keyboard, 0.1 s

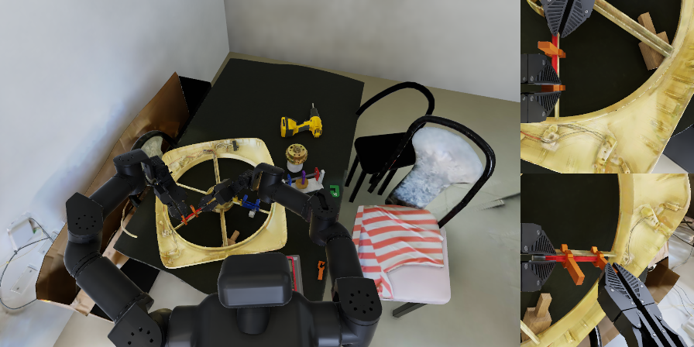R -256 1092 592, -73 67 -12, -57 -49 66, 6. L -332 1060 540, 13 98 -16, -76 0 -65, 8. Camera 1185, -1 82 57, 100 2 0

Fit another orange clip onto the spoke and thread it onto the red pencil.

R> x6 L> d2 w1 x8
